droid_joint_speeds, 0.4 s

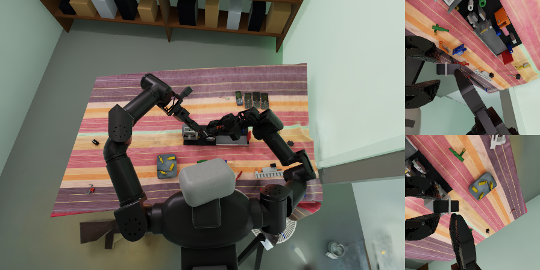R joints -31 -43 30 -112 2 -12 76, 399 -38 293, 0 76 -65, 62 51 60, 25. L joints -105 22 -112 -65 107 76 -53, 389 11 308, -49 -64 -59, -41 -43 80, 32. Camera 66 0 1286, 30 0 -96, -5 -100 -2

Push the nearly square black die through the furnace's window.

[0.00, 0.00, 0.00, 0.00, 0.00, 0.00, 0.00, 1.00, -0.16, -0.05, -0.25, 0.06, -0.15, -0.08, -0.39, 0.64]
